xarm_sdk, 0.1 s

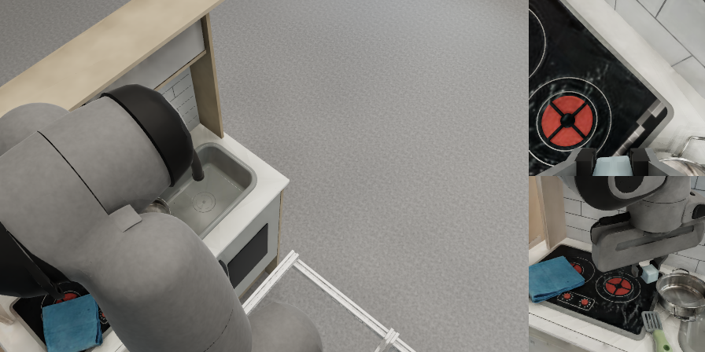R 423 -78 120, 14 0 -99, 70 -71 10, 24. Camera -82 38 1052, 34 -39 -86, -76 -65 0
arm.set_servo_cartesian([422.7, -78.4, 119.8, 174.2, -6.0, 45.2])
arm.set_gripper_position(257)

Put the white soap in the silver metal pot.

arm.set_servo_cartesian([418.9, -118.0, 137.4, 172.4, -6.2, 46.0])
arm.set_gripper_position(0)
